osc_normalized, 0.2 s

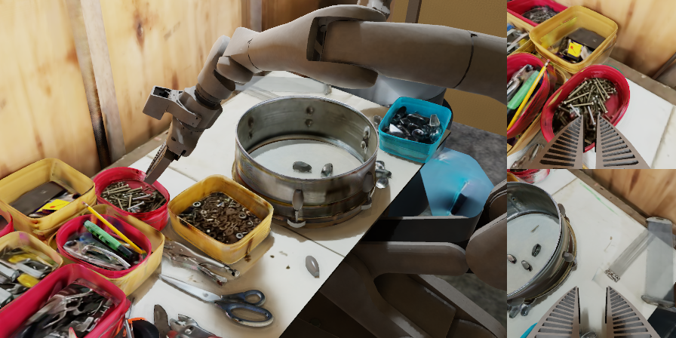R 535 -263 216, 30 26 -92, 64 -77 0, 41. L 739 297 111, 47 26 -84, 49 -87 0, 17. Camera 49 1015 881, 40 -68 -61, -86 -51 0

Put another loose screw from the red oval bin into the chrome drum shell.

[0.000, 0.000, 0.000, 0.000, 0.000, 0.000, 0.30, 0.013, -0.003, -0.008, -0.001, -0.002, -0.001, 0.69]
